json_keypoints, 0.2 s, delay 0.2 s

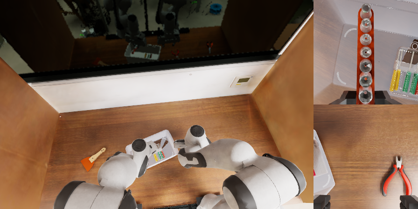R 346 -163 127, 0 0 -100, -6 -100 0, 76. L 307 128 118, 0 0 -100, 47 -88 0, 18. Camera 65 49 1203, 50 -3 -87, -10 -99 -2
{"right": {"points": [346.0, -163.8, 247.1, 348.9, -115.4, 127.2, 343.4, -211.3, 126.9]}, "left": {"points": [307.1, 128.4, 238.2, 315.5, 111.6, 118.2, 297.7, 145.0, 118.2]}}

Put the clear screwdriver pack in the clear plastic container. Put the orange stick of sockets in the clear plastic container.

{"right": {"points": [344.2, -215.2, 211.0, 349.4, -166.1, 91.2, 338.2, -263.4, 90.9]}, "left": {"points": [315.3, 112.8, 189.3, 321.1, 104.7, 69.3, 309.1, 120.7, 69.4]}}
